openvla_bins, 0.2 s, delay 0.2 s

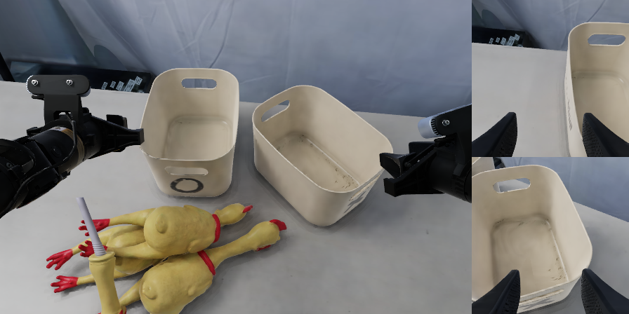R 252 -3 554, -31 -24 92, 92 -31 23, 50. L -213 -53 597, 7 -30 95, 100 2 -6, 50. Camera 651, 0 -61 -79

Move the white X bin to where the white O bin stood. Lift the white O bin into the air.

129 117 141 126 122 123 127 134 120 139 126 129 125 129
